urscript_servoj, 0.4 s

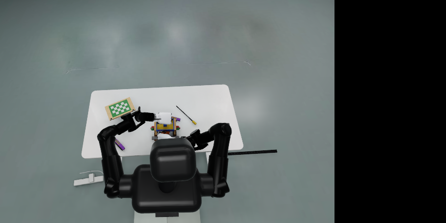R joints 101 -14 -41 108 -133 0 -28, 337 8 98, 26 0 -97, 0 100 0, 31, tips -45 121 184, -47 173 203, -49 123 148, -68 130 138, -88 137 128. L joints -83 16 7 -64 124 8 -30, 437 8 128, 0 -1 -100, 2 -100 1, 23, tips 36 112 189, 39 173 200, 43 125 148, 65 130 140, 85 134 133. Camera -90 -7 1309, 47 0 -88, -1 -100 0
servoj([1.7618, -0.2490, -0.7136, 1.8842, -2.3266, -0.0032, -0.4803]) # right
rq_move(171) # right
set_thumb([-0.045, 0.121, 0.184]) # right
set_index([-0.047, 0.173, 0.203]) # right
set_middle([-0.049, 0.123, 0.148]) # right
set_ring([-0.068, 0.130, 0.138]) # right
set_little([-0.088, 0.137, 0.128]) # right
servoj([-1.4437, 0.2796, 0.1199, -1.1096, 2.1649, 0.1418, -0.5211]) # left
rq_move(194) # left
set_thumb([0.036, 0.112, 0.189]) # left
set_index([0.039, 0.173, 0.200]) # left
set_middle([0.043, 0.125, 0.148]) # left
set_ring([0.065, 0.130, 0.140]) # left
set_little([0.085, 0.134, 0.133]) # left

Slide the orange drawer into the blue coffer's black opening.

servoj([1.7594, -0.2472, -0.7139, 1.8925, -2.3277, 0.0041, -0.4890]) # right
rq_move(147) # right
set_index([-0.047, 0.174, 0.203]) # right
servoj([-1.4448, 0.2794, 0.1200, -1.1088, 2.1651, 0.1418, -0.5255]) # left
rq_move(255) # left
set_thumb([0.036, 0.113, 0.189]) # left
set_index([0.039, 0.172, 0.200]) # left
